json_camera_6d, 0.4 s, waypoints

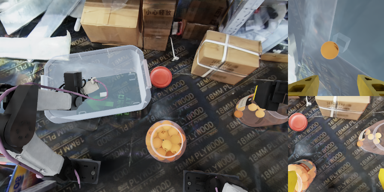R 335 -2 376, 6 -20 98, 99 11 -4, 94. L -326 -39 774, -33 -25 91, 35 86 36, 46. Camera 844, 0 -27 -96
{"right": {"position": [0.335, -0.002, 0.376], "rotation": [0.101, -0.974, -0.203, 0.993, 0.112, -0.042], "gripper": 0.094}, "left": {"position": [-0.326, -0.039, 0.774], "rotation": [0.878, -0.438, 0.194, 0.350, 0.863, 0.364], "gripper": 0.046}}

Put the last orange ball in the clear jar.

{"right": {"position": [0.334, -0.002, 0.376], "rotation": [0.100, -0.974, -0.203, 0.993, 0.111, -0.041], "gripper": 0.094}, "left": {"position": [-0.340, -0.055, 0.789], "rotation": [0.848, -0.491, 0.199, 0.348, 0.799, 0.491], "gripper": 0.046}}
